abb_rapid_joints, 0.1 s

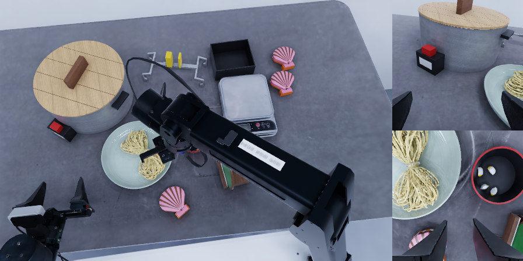R joints 48 118 110 -72 3 28, 295 13 126, 15 10 -98, 34 -94 -4, 25. L joints -4 1 1 -13 0 -7, 240 295 106, 96 -4 -26, -2 -99 10, 88. Camera 60 -22 763, 40 -2 -92, -10 -100 -2
T_ROB_R: MoveAbsJ [47.8,117.6,110.2,-72.3,2.7,28.3], vmax, fine, tool0;
T_ROB_R: g_MoveTo 25.1;
T_ROB_L: MoveAbsJ [-3.8,1.5,1.3,-12.7,0.1,-6.6], vmax, fine, tool0;
T_ROB_L: g_MoveTo 87.8;

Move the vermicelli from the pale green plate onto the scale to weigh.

T_ROB_R: MoveAbsJ [50.5,130.4,123.0,-70.0,0.7,23.5], vmax, fine, tool0;
T_ROB_R: g_MoveTo 26.3;
